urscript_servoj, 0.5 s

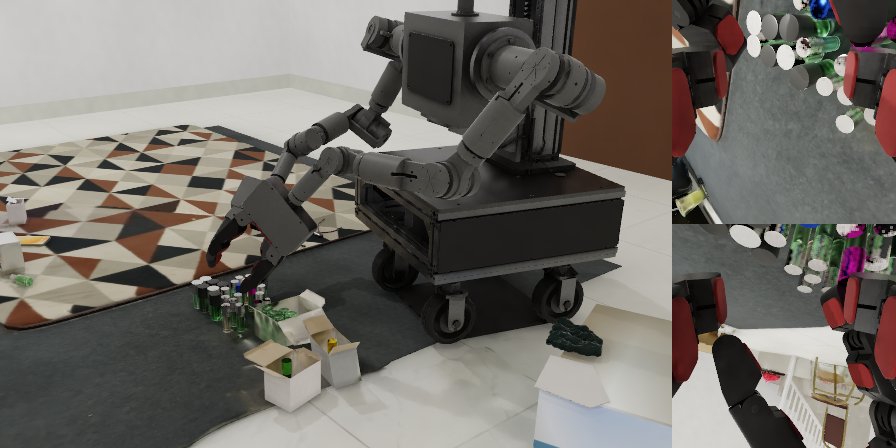R joints 109 -66 48 79 58 -27 -49, 564 -182 138, 57 61 -54, -80 55 -23, 106. L joints -115 -115 152 -55 3 48 69, 574 -151 152, 45 -49 -74, -44 60 -67, 106. Camera 941 1679 947, -32 -88 -34, -94 34 0
servoj([1.8958, -1.1568, 0.8442, 1.3874, 1.0096, -0.4642, -0.8598]) # right
rq_move(0) # right
servoj([-2.0071, -2.0064, 2.6594, -0.9531, 0.0601, 0.8351, 1.2094]) # left
rq_move(0) # left

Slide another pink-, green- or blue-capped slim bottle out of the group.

servoj([1.8917, -1.1452, 0.8735, 1.4624, 0.9423, -0.5132, -0.7743]) # right
servoj([-2.0304, -2.0027, 2.6465, -1.0239, 0.0175, 0.9029, 1.2208]) # left
